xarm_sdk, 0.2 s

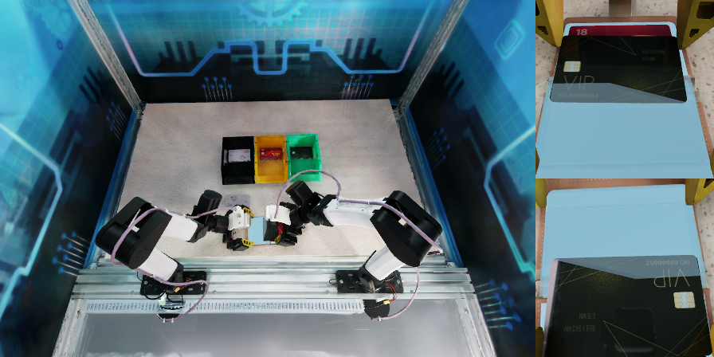R 176 -23 24, -1 62 -78, 100 1 0, 84. L 169 67 20, 2 -85 -52, -100 -2 0, 88. Camera -166 0 942, 50 1 -86, 0 -100 -1
right.set_servo_cartesian([175.6, -22.9, 23.9, -179.8, -38.5, 90.6])
right.set_gripper_position(769)
left.set_servo_cartesian([168.8, 67.0, 20.4, 179.9, -58.8, -88.5])
left.set_gripper_position(808)

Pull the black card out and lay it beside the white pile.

right.set_servo_cartesian([175.6, -31.4, 23.8, -179.8, -39.6, 90.5])
right.set_gripper_position(732)
left.set_servo_cartesian([164.1, 72.0, 11.6, 175.3, -56.6, -83.6])
left.set_gripper_position(816)
